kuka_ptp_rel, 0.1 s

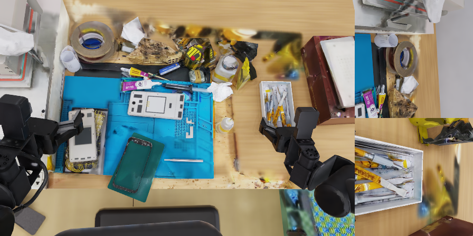R joints 116 -104 -54 -110 -83 -25 -35, 377 -371 15, 75 -2 -66, -1 -100 2, 90. L joints 20 11 9 -161 24 80 5, 361 214 198, 81 -14 -56, -16 -99 2, 107. Camera 148 -24 852, 27 -5 -96, -2 -100 5

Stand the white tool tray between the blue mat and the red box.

R: PTP_REL {A1 -0.05, A2 0.10, A3 0.03, A4 -0.07, A5 0.02, A6 0.06, A7 0.04}
R: GRIP(48.2)
